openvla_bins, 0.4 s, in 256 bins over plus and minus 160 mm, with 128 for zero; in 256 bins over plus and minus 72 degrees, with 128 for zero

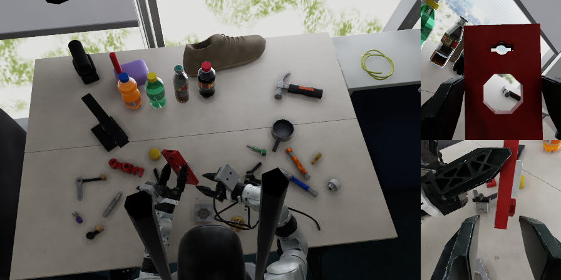R -21 118 951, -85 -18 49, 45 -73 51, 35. L -98 77 966, 24 -95 19, 71 4 -70, 64. Camera 1047, -1 -44 -90

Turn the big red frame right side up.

128 128 128 128 128 128 107 121 135 132 120 133 112 72
